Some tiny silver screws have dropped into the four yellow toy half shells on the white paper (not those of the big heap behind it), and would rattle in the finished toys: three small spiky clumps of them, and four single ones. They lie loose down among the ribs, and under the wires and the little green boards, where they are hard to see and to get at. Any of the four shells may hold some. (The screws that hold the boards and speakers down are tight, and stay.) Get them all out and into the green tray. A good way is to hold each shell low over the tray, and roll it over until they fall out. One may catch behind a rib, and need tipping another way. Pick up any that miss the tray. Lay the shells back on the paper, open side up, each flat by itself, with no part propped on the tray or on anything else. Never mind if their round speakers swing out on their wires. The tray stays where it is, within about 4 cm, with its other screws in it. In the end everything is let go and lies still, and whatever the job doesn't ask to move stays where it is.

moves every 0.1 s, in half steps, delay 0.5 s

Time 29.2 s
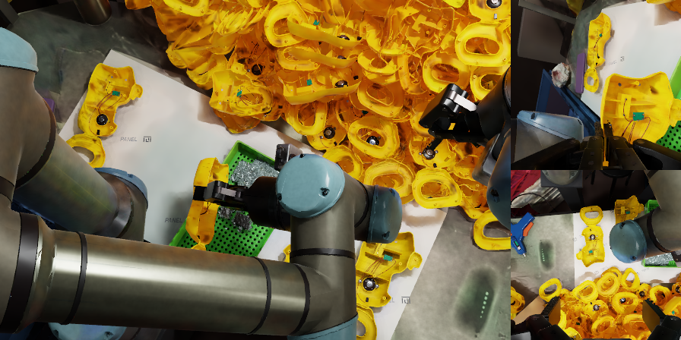C572 R561644300499600500414500551087 L475709311421557524559581499003

L444532569487520440497
L438536575484526439497
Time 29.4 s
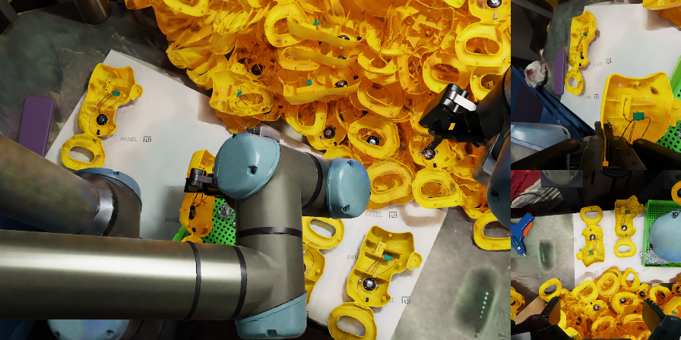C572 R561644300499600500414500551087 L472711316435573521574567496003

L437536578484530439497
L438548579483532440497
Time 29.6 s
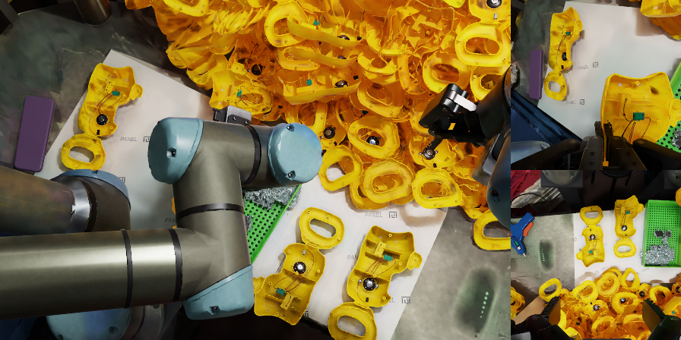C572 R561644300499600500414500551087 L468713321451585518586551492003

L443558576479534442497
L456578559480528451497
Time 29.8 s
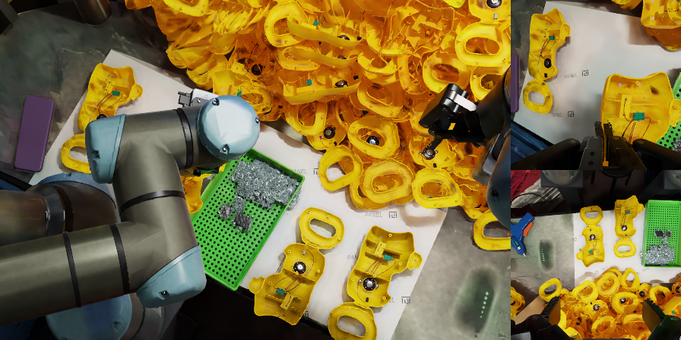C572 R561644300499600500414500551087 L463716327470594517594532486003

L470586546483522461497
L487580522489512478497
